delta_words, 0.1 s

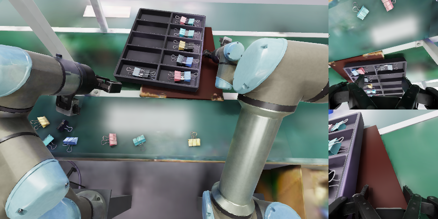R 288 731 704, -1 77 63, 95 21 -25, 74. L -176 436 315, 21 82 53, -93 0 36, 80. Camera 748, 1 90 44, 100 -1 0

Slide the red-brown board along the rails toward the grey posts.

R left 12 up 6 away 2 tipaway 1 ccw 1 close 1 L right 0 open 1
